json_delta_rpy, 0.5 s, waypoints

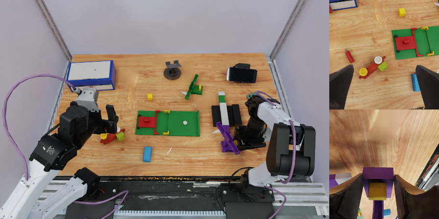R 184 -286 49, -18 2 -98, -98 -2 18, 44. L 206 233 257, 87 -18 -46, -16 -98 8, 90. Camera -196 -4 958, 52 2 -85, 1 -100 -2

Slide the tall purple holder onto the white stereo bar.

{"right": {"position": {"x": 9.5, "y": -2.7, "z": 6.9}, "rotation": {"roll": 0.0, "pitch": -1.5, "yaw": -1.0}, "grip": 0.00}, "left": {"position": {"x": 0.1, "y": 0.0, "z": 0.2}}}
